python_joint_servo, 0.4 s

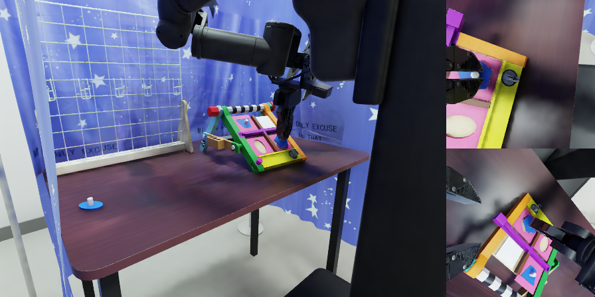R joints -60 -97 77 -140 -3 -7 56, 263 -198 216, 0 42 -91, 71 64 30, 60. L joints 104 165 56 -136 -45 51 -74, 194 -67 94, 19 -18 -97, -13 97 -20, 11. Camera -332 594 281, 76 -59 -27, -61 -79 -1
right.servo_j([-1.042, -1.691, 1.335, -2.440, -0.055, -0.114, 0.980])
right.gripper.move(0.060)
left.servo_j([1.822, 2.888, 0.971, -2.381, -0.788, 0.892, -1.294])
left.gripper.move(0.011)

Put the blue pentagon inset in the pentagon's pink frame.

right.gripper.move(0.061)
left.servo_j([1.848, 2.866, 0.990, -2.355, -0.791, 0.845, -1.282])
left.gripper.move(0.000)
